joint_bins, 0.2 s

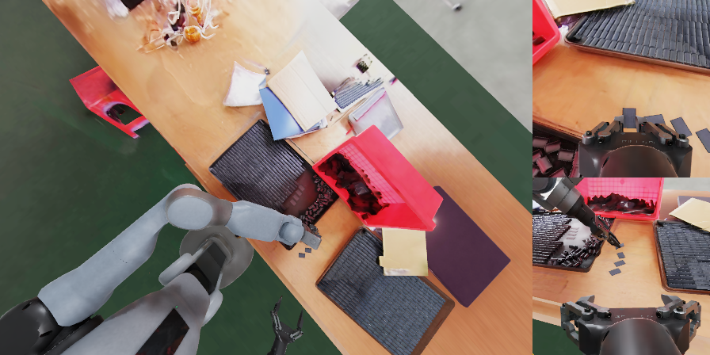R joints -117 70 69 135 26 -29 -29, 299 -329 105, 78 22 -59, 26 -96 -1, 103. L joints 156 88 -91 -63 -92 20 6, 576 -233 20, 25 -60 -76, -93 -38 -1, 20. Camera 516 109 829, 7 6 -100, 76 -65 1

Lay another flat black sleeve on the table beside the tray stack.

128 128 128 128 128 128 128 255 132 129 125 131 131 129 128 40
